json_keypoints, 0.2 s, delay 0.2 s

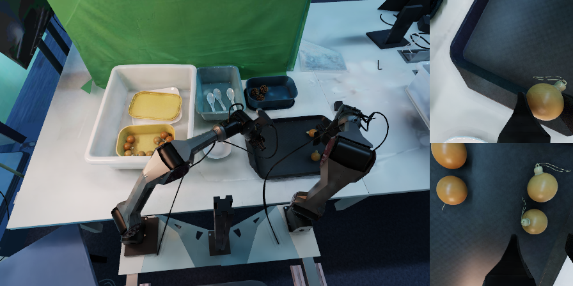R 236 -443 82, -2 1 -100, -98 -20 1, 53. L 288 -185 98, 20 -38 -90, -89 -46 0, 35. Camera -179 15 893, 51 -3 -86, -7 -100 -1
{"right": {"points": [238.3, -444.5, 202.0, 272.3, -435.5, 81.6, 200.3, -450.0, 82.6]}, "left": {"points": [264.4, -138.7, 206.2, 263.6, -197.3, 97.9, 312.8, -171.8, 97.9]}}

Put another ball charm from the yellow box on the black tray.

{"left": {"points": [260.9, -179.6, 134.3, 266.1, -239.3, 27.7, 307.7, -216.3, 27.5]}}
